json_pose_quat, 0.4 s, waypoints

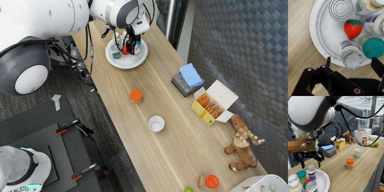R 613 303 80, 1 -1 -100, 71 71 0, 85. Camera 376 -274 813, 19 40 -90, 90 -44 0
{"arm": {"position": [0.613, 0.303, 0.080], "rotation": [0.005, 0.383, 0.924, -0.001], "gripper": 0.085}}

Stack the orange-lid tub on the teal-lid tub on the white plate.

{"arm": {"position": [0.608, 0.296, 0.110], "rotation": [0.004, 0.382, 0.924, -0.001]}}
